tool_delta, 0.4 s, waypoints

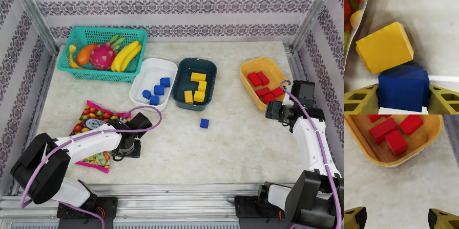R 377 812 467, 13 83 54, 97 0 -24, 59. L -181 921 366, -14 97 20, 99 14 -1, 43. Camera 953, -1 87 49, 100 1 0

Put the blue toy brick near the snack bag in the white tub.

R500500500500500500501 L545506446501503528457
